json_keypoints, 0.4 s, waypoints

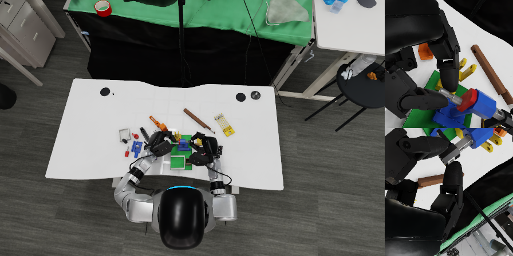R 305 -38 95, 35 71 -61, 87 -1 49, 17, tips 5 74 132, 3 99 127, -42 45 65. L 303 59 79, -5 -68 -73, -98 16 -8, 9, tips 16 -78 123, 15 -92 128, -36 -43 61. Camera -3 -33 1091, 36 0 -93, -2 -100 0
{"right": {"points": [262.8, -124.1, 168.0, 288.4, -38.2, 86.1, 320.8, -38.7, 104.2], "thumb": [4.7, 74.2, 131.6], "index": [3.1, 98.7, 127.0], "middle": [-42.4, 45.3, 64.6]}, "left": {"points": [308.5, 140.9, 166.7, 288.7, 61.1, 78.1, 317.0, 56.5, 80.6], "thumb": [16.3, -77.7, 123.0], "index": [14.6, -91.6, 128.2], "middle": [-36.3, -42.7, 60.5]}}

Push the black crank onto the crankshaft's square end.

{"right": {"points": [263.0, -117.1, 168.1, 296.4, -31.0, 90.8, 313.9, -31.4, 100.5], "thumb": [4.6, 73.8, 131.7], "index": [3.0, 99.1, 127.2]}, "left": {"points": [308.7, 140.9, 166.7, 293.2, 60.4, 78.5, 312.8, 57.2, 80.2], "thumb": [16.3, -77.8, 122.9], "index": [14.5, -92.0, 128.3]}}
